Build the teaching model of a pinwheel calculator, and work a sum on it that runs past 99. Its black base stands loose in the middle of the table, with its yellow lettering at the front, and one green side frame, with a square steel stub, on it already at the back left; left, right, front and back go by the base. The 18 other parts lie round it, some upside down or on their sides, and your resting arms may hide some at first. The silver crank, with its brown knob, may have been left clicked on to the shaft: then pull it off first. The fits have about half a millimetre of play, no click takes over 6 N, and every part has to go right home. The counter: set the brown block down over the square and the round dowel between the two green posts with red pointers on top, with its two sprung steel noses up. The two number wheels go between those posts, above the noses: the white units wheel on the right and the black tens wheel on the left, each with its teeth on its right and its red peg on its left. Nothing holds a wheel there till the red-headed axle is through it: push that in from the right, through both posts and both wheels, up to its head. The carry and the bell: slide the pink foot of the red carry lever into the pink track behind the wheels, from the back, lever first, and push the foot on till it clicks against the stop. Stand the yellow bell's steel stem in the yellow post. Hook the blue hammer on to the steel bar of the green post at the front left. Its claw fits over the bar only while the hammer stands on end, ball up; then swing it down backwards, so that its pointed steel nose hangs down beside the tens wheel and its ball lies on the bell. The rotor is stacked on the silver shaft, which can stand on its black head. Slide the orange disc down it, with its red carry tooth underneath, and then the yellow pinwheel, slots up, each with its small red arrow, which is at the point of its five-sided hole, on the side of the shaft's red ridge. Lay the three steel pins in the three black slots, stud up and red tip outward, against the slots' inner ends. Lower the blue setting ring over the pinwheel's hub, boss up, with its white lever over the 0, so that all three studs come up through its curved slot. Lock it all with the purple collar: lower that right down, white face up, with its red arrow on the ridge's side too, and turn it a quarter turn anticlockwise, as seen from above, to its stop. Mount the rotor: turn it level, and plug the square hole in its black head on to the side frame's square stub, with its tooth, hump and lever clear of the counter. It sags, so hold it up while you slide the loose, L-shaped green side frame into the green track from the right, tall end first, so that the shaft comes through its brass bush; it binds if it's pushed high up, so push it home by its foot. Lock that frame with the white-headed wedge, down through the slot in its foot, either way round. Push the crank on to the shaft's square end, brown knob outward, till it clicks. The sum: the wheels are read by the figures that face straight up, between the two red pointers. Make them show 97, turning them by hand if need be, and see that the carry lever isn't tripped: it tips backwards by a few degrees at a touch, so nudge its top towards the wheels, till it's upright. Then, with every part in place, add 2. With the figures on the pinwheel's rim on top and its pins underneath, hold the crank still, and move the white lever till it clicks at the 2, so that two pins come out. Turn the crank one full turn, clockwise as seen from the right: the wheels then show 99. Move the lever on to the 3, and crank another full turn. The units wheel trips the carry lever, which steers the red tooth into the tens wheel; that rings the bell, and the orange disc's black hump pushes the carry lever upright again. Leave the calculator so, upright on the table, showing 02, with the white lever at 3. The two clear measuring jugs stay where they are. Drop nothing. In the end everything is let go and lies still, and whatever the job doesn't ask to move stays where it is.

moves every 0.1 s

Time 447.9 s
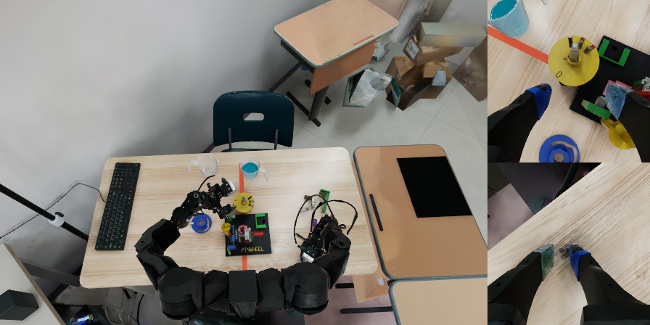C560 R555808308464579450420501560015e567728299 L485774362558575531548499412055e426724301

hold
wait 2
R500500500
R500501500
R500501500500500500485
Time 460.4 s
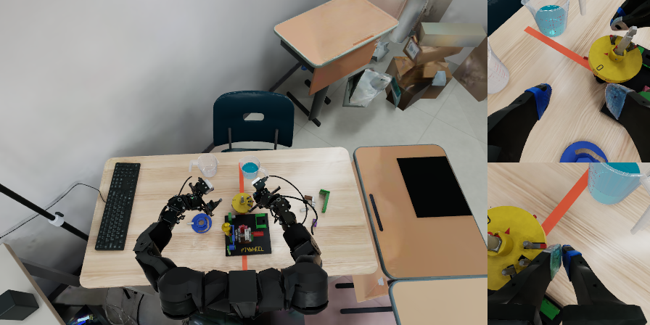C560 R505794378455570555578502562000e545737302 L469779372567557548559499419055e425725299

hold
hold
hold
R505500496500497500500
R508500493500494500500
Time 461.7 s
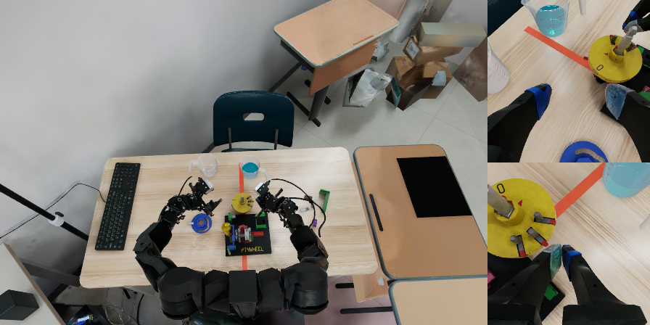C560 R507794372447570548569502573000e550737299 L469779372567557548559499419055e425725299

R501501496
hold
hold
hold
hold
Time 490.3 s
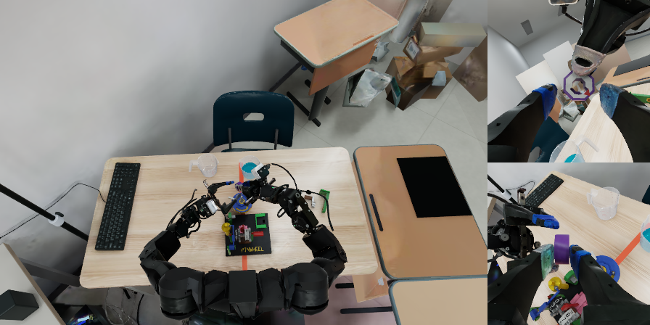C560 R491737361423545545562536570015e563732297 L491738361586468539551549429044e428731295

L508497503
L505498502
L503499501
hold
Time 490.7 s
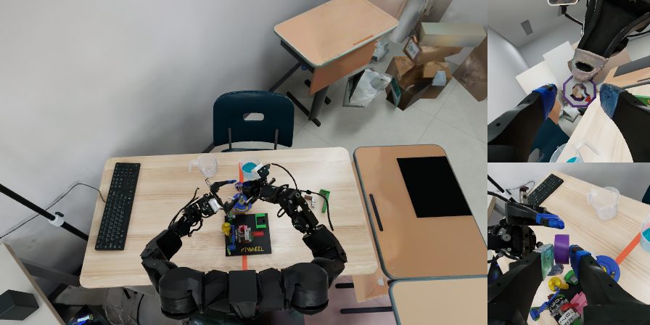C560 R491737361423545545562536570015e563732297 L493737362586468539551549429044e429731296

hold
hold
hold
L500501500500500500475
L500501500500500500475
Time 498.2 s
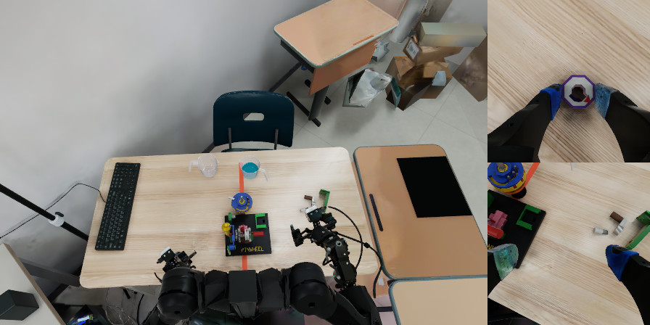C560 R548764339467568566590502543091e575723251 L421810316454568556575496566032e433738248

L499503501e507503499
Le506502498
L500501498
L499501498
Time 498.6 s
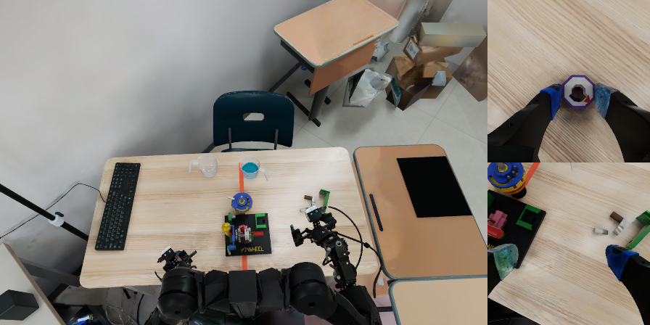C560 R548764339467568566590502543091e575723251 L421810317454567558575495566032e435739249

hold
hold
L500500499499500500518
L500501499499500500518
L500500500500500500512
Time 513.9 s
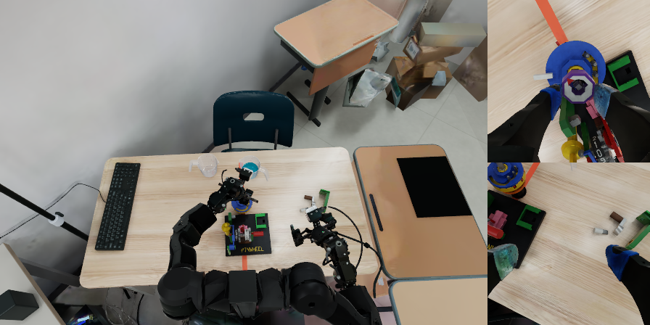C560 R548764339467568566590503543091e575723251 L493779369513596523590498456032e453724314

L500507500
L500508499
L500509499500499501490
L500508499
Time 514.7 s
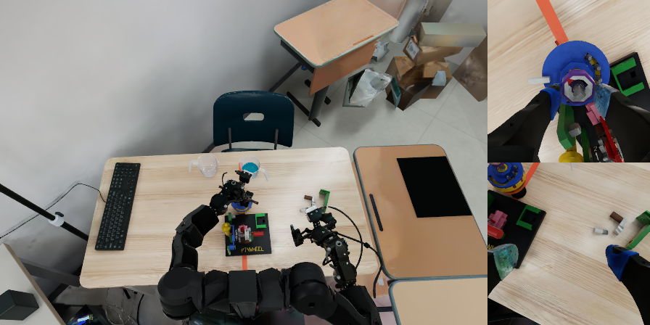C560 R548764339467568566590503543091e575723251 L493784369513596523591498458032e455725314

L500508500
L500508499
L500508499
L500508500
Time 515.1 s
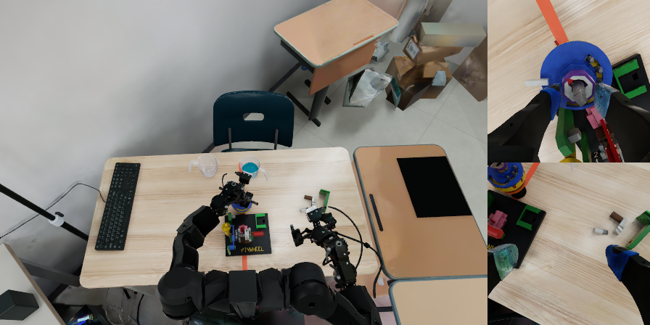C560 R548764339467568566590503543091e575723251 L493786369513596524591498459032e455726313

L500508499
L500505499
L500502499
hold
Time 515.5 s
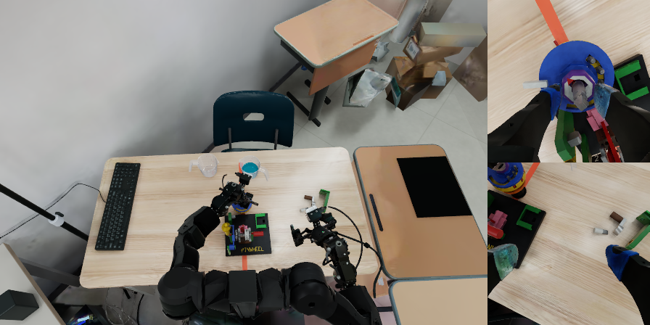C560 R548764339467568566590503543091e575723251 L493788369513596524591498459032e456726313

hold
hold
hold
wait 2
L500501500500493500490
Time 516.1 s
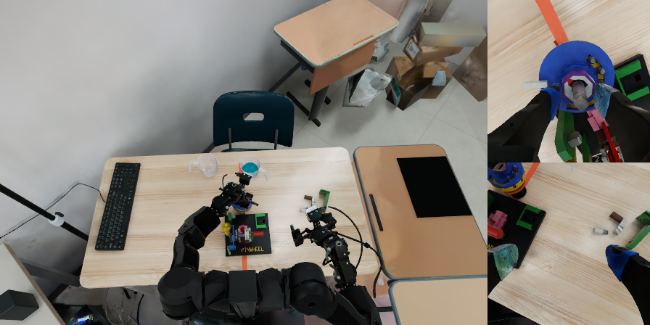C560 R548764339467568566590503543091e575723251 L493788369512596524592498460032e456726313

L500500500500487500490
L500500499500483500490
L501500499500482500490
L501500499500481499490
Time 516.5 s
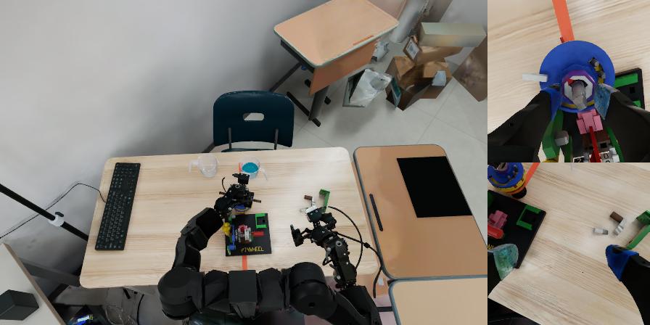C560 R548764339467568566590503543091e575723251 L493788368506596527598499482032e459727312

L500501500499480499490
L501501500499482499490
L501501499499483500490
L500501499500490499490
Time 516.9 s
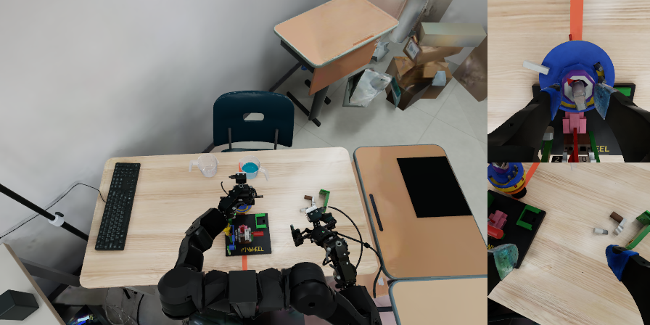C560 R548764339467568566590503543091e575723251 L493788368499596527600499506032e462727312

L501501499500496499490
hold
hold
hold
L500500500500500499514
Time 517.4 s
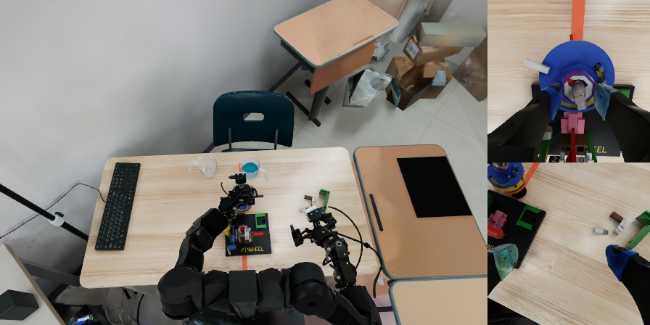C560 R548764339467568566590503543091e575723251 L493788368499596527600499507033e462728312

L500500500500500500514
L501500500500500500510
L500498502
L500499501
L500499501
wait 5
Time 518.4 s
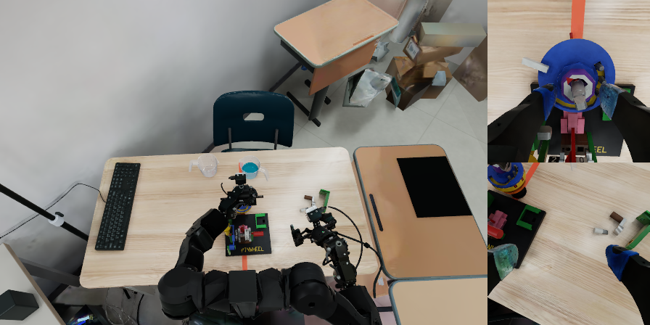C560 R548764339467568566590503543091e575724252 L493788368499596527600499508043e462728312

R487504506500503499460 L498492497
R474509511500507499460 L496483495
R465509511499506501471 L495480495
R466508512499505501490 L495478497500499496500
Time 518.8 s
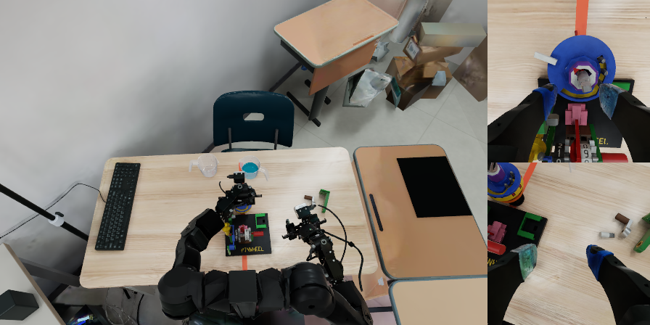C560 R540767343474568568594501534050e571730256 L492782367499596527600498507043e457728312

R467508514500505501500 L498477497498497490500
R467509513500505501500 L495479497497497490500
R468511512499505500500 L494480499498497489460
R467511513499505500500 L495480499499497488460
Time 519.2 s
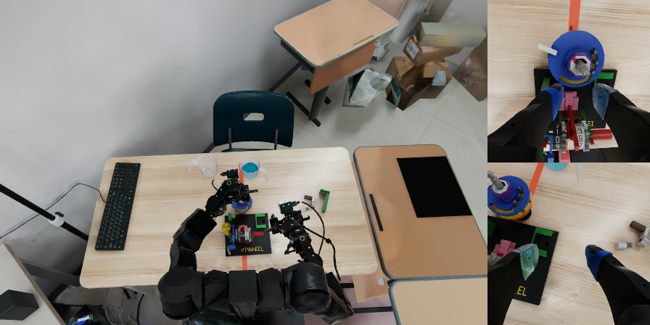C560 R527770349480568570596501527049e562739263 L490774366513596524598484512020e452729310

R467511513499504501500 L494480499499497488471
R468511512499504501500 L494483498498498487491
R469512512499505500500 L493483498498498487500
R468511512499504500500 L492484498498497487500
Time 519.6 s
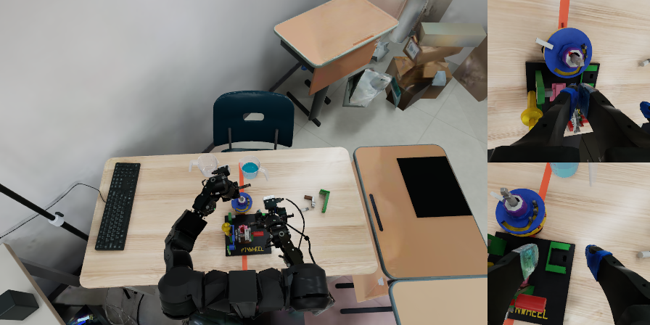C560 R516774354484568571598502521049e552744270 L488768365527594522594469516000e446729309

R468512512499505500500 L492486498499497487500
R468512513499505500500 L490489498500497487500
R468512512499505500500 L489490497500497488500
R469511513499506499500 L488493498499496488500
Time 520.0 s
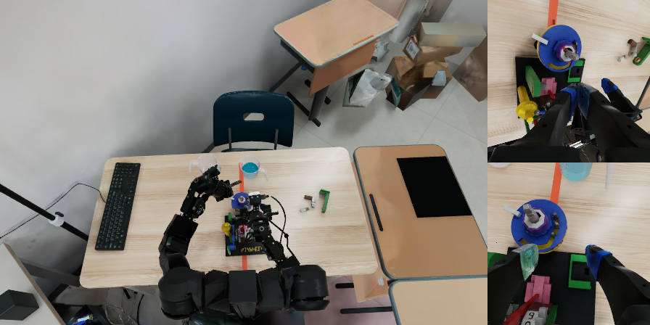C560 R502779360490569572599502512049e539746278 L485762364545586522585451520000e441731305

R468512512498507499500 L489496498499496487500
R468511512499507500500 L488498498499495488500
R482507507499504500500 L485504498497493487500
R495504501 L482510499496491485500e492507485
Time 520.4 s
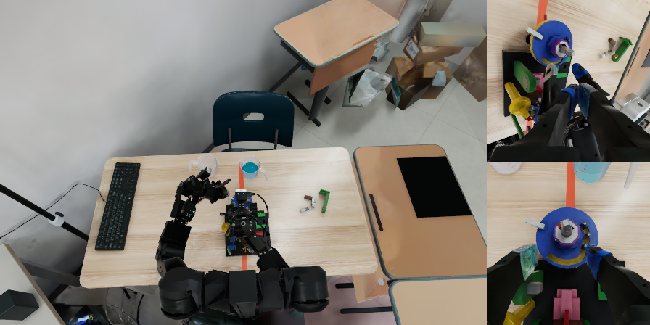C560 R491782364494570571600503505049e528745283 L481761363560576524572435527000e439734300

L480523499494487485500
Re506500504 L480534499493486487500
Re506500504 L487538499493486490500
L492539500495486493500
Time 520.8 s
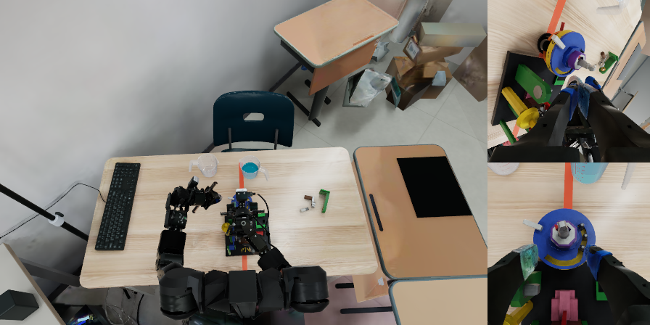C560 R492782364495570571600502505049e529745284 L474773364566568531554428543000e439738295

L497533499496488495500e520513491
L499532500496489496500e522511495
L503526502497490495500
L503524501497492497500
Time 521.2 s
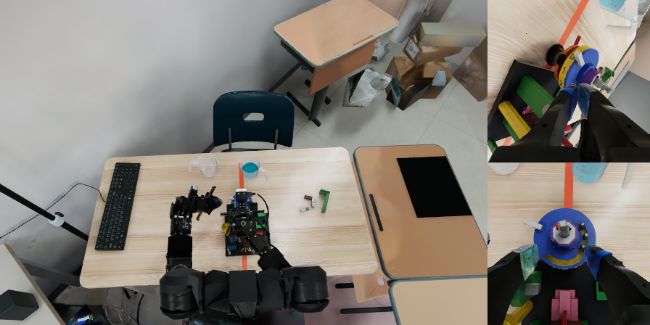C560 R492782364495570571600502505049e529745284 L474784365565566538543427553000e446741293

L502519501498495499500
L505514502498497499500
L507510503
L507507504
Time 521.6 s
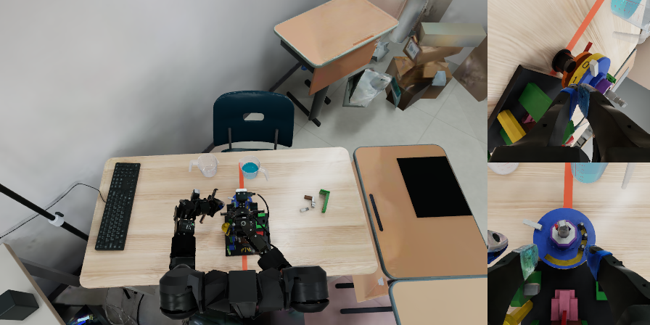C560 R492782364495570571600502505049e529745284 L476790365564566539540428557000e448742293

L505505504
L505505504
L505505504
L506505503
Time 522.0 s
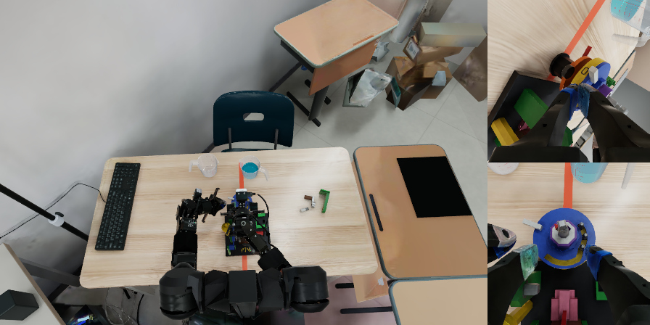C560 R492782364495570571600502505049e529745284 L477792367564566540539428557000e449741296

L504504502
L503503501
hold
hold
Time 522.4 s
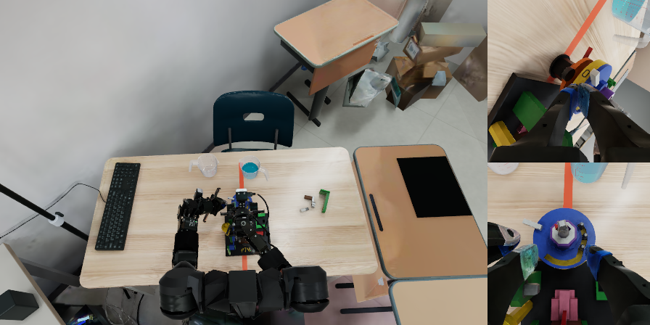C560 R492782364495570571600502505049e529745284 L478793368564566540539428557000e450740297

hold
hold
R499503504
R498506509
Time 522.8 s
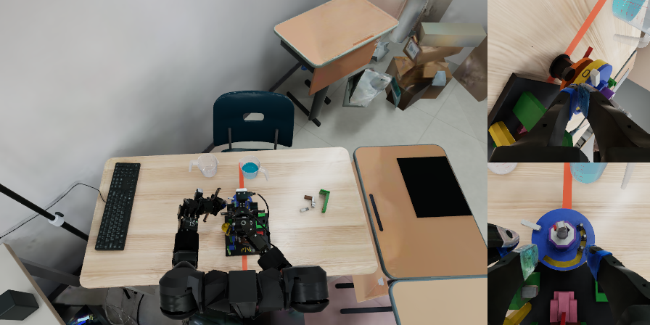C560 R493783365496570571600501504049e529745285 L478793368564566539539428557000e450740297

R498504506
R497503505
R497504506
R497505506499499500500
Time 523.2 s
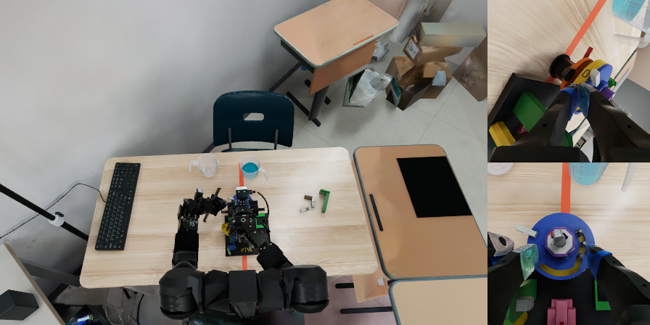C560 R493785368497570571600500504049e528744287 L478793368564566539539428557000e450740297

R497505505
R496504505
R497505505e501497508
R497504504e502498508
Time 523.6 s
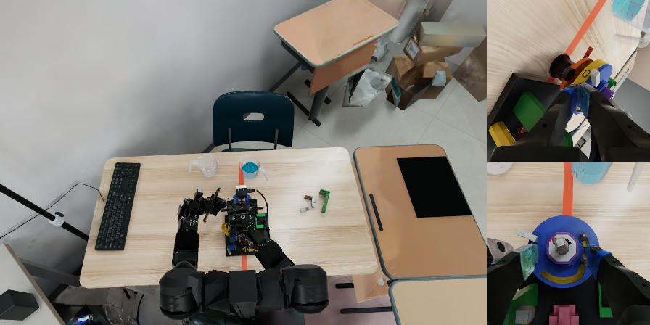C560 R491787370495571570600502505049e527743289 L478793368564566539539428557000e450740297

R498501503
hold
R500500500500500500469
R500499500500500500469
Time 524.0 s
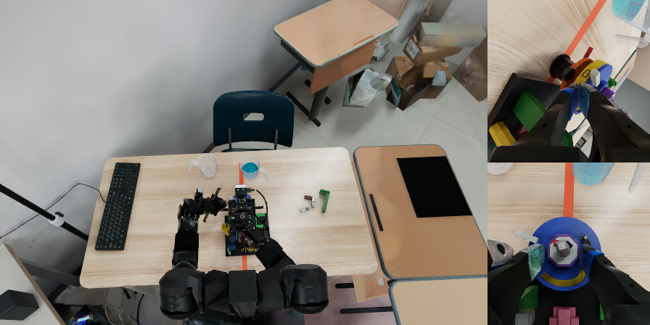C560 R492788370496571570600501505034e527743290 L478793368564566539539428557000e450740297

R500499500500500500483
R499499500501500500487
R499500500501500500487
R499500500500500500487
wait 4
L500499503501501501500
L501499505
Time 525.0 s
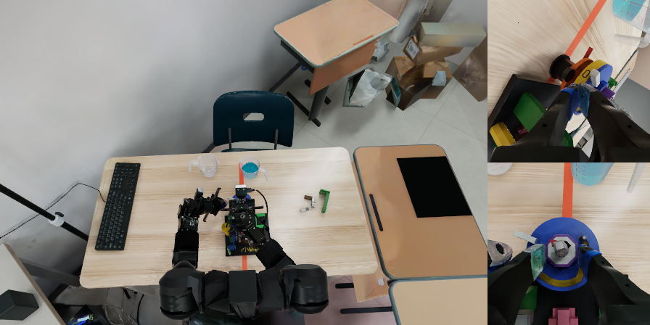C560 R492788370496571570600501505032e528743290 L478793368564566539540428556000e450740297

L502499505
R500500500500492500490 L501499503
R499500500500485500490 L501500502
R500500499500482500490
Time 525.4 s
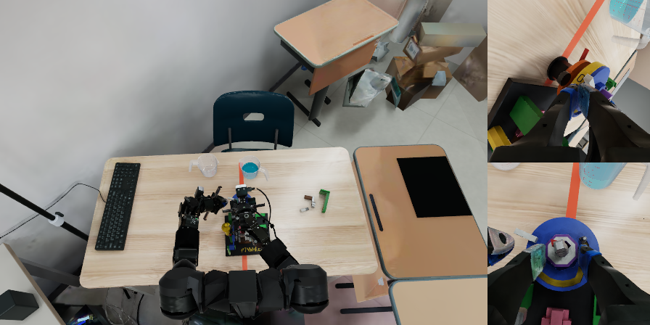C560 R492788370487571570598501518032e532743291 L479793369564566539541428556000e450739299

R498500499500482501490e525498508
R498500499500481500490e525496510 L500500501
R498499499500480499490
R498500498499481500490 L500499502
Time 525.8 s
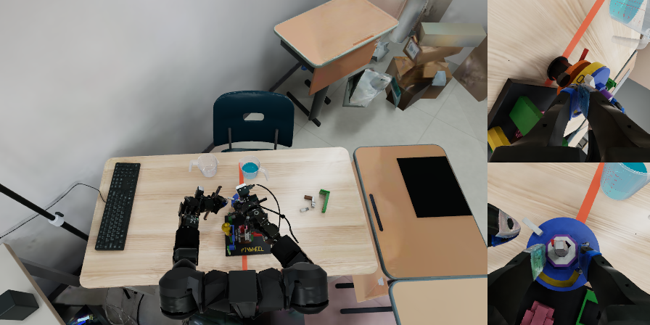C560 R491788370469571563590501543032e540742294 L479793370564566539541428556000e450739299

R498500498500482500490
R498500499500482500490 L501500502
R499500499500481501490
R499500499500481500490
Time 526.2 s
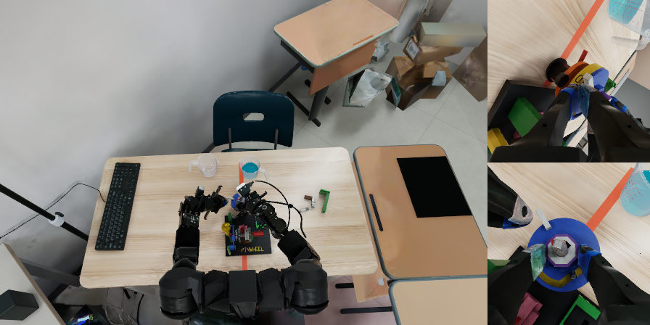C560 R490787369453571553575501566032e545739298 L479793370564566539541428556000e451738300

R500500499500482500490 L500500501
R499500499499482500490
R499500499499482500490 L501500501
R500500499500482500490 L501500501
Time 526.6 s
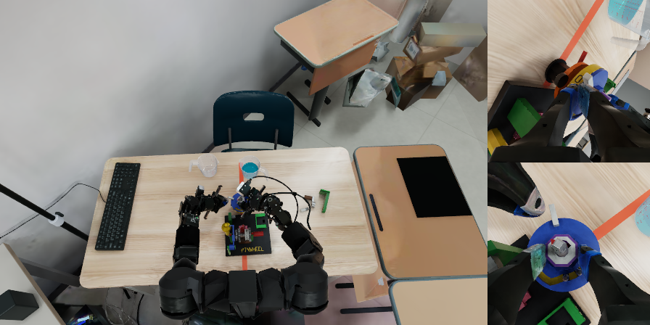C560 R490787369441571539556501583032e546735303 L479793370564566539541428556000e451738300

R500501499500482500490 L500500502
R500500499500482500490
R502501500499483500490 L500500502
R501501501499490500490
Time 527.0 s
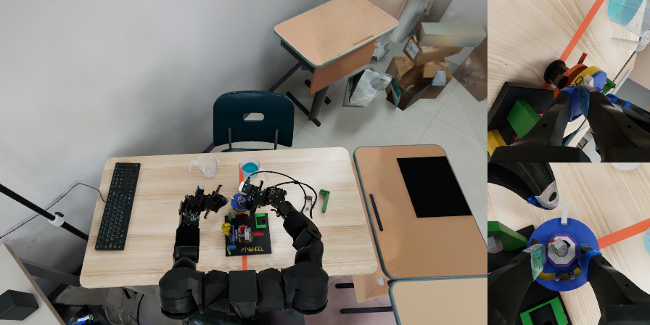C560 R491787368433571523534501594032e545730310 L479793371564566539541428556000e451738301

R502501501
hold
hold
hold
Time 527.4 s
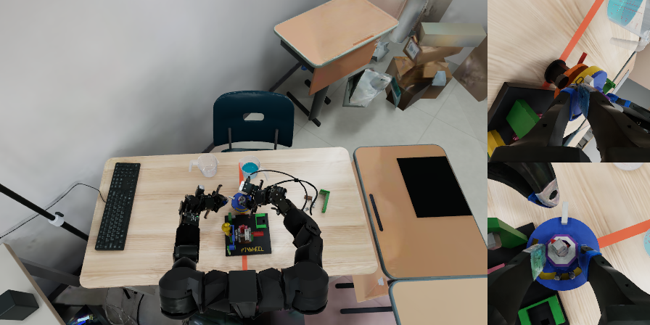C560 R491788368433571522533502594032e545728312 L479793371564566539541428556000e451737301

R500501500500500500517
R501501500500500499517
R501501500500500499512
hold
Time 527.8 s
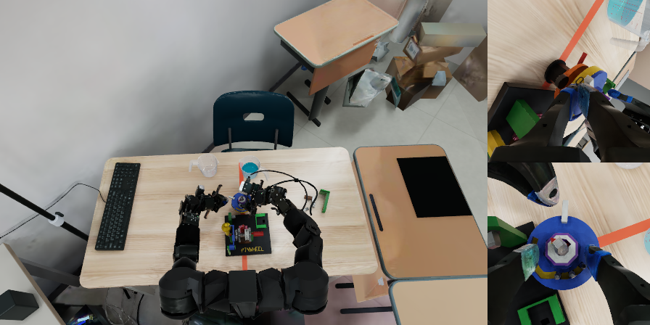C560 R491788368433571522533502594047e545728312 L479793371564566539541428556000e451737301

hold
hold
L493493494
L486485488
L482484486503503502500
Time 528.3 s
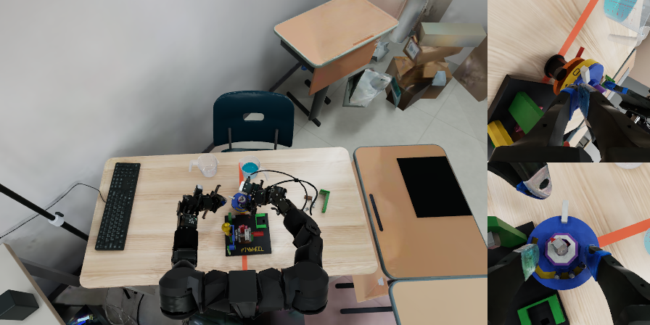C560 R491788368433571522533502594047e545728312 L477789369564566539542427554000e449740297

L483487486506506503500
L489491485509511503528
L491494483511514504528
L492496479513518505520
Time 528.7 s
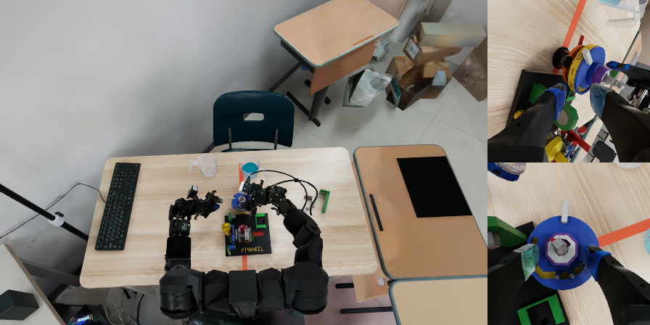C560 R491788368433571522533502594047e545728312 L472785363567564538553423535026e444742291

L493495476515520506500
L493496472517522507500e490504480
L494497469518524508500e489503478
L494499468519524508500
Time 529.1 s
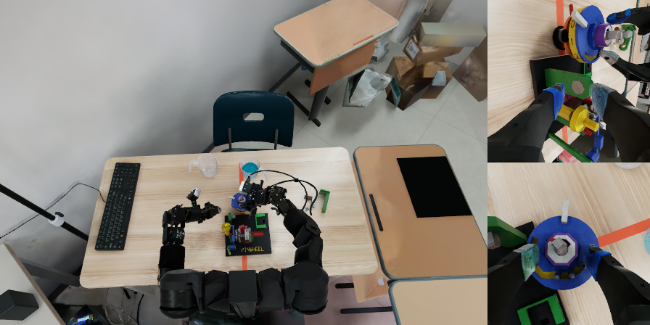C560 R491788368433571522533502594047e545728312 L471783353573561532565425495028e439743284

L493501466519525508500
L497503464518525508500
L498504464518525508500
L500505465519525508500
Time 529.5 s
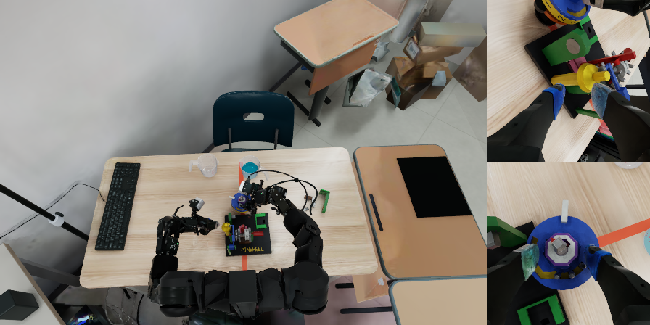C560 R491788368433571522533502594047e545728312 L469783340576561522563440451028e432741277

L501506466519525508500
L504507467519525508500e435446506
L500513461518528511500
L502513462518528510500
